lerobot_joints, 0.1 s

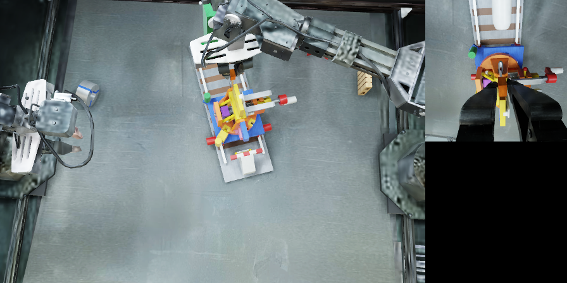R joints -20 24 -26 1 92 54, 151 -19 185, 0 0 -100, 28 -96 0, 9. L joints -8 -50 42 4 66 -10, -14 258 225, -1 -51 -86, 100 -1 -1, 16. Camera -184 7 948, 25 1 -97, 5 -100 1
{"right_j1.pos": -20.5, "right_j2.pos": 24.1, "right_j3.pos": -26.4, "right_j4.pos": 0.6, "right_j5.pos": 91.5, "right_j6.pos": 54.2, "right_grip.pos": 14, "left_j1.pos": -8.1, "left_j2.pos": -49.6, "left_j3.pos": 41.7, "left_j4.pos": 4.4, "left_j5.pos": 65.8, "left_j6.pos": -9.5, "left_grip.pos": 24}

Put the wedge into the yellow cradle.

{"right_j1.pos": -20.6, "right_j2.pos": 23.5, "right_j3.pos": -25.2, "right_j4.pos": 0.4, "right_j5.pos": 90.6, "right_j6.pos": 54.0, "right_grip.pos": 0, "left_j1.pos": -7.5, "left_j2.pos": -47.4, "left_j3.pos": 41.5, "left_j4.pos": 4.0, "left_j5.pos": 65.3, "left_j6.pos": -10.1, "left_grip.pos": 25}
